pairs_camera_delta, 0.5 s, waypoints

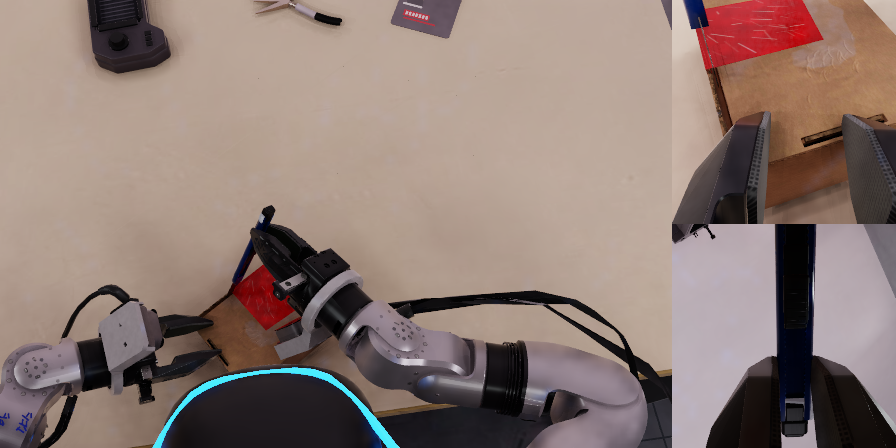R -70 10 692, -69 -61 39, -66 29 -70, 13. L -137 122 742, 87 -13 48, 33 87 -37, 29. Camera 791, -1 -40 -92

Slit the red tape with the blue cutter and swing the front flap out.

R: position x=+24 y=-19 z=+7 rotation rx=-0.2 ry=-0.2 rz=+0.4 grip=-13 | L: position x=-2 y=+7 z=+7 rotation rx=-2.5 ry=-1.3 rz=-0.1 grip=+1
